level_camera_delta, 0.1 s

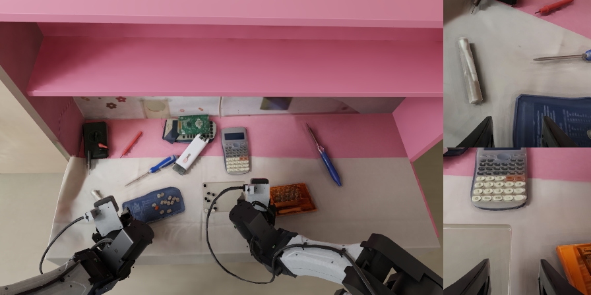R 117 816 306, -4 56 83, 100 -1 6, 38. L -222 814 250, -21 57 80, 90 -20 38, 37. Camera 858, 4 87 49, 100 -5 0

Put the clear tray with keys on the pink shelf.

R496505505500500500499 L502505503500500500499
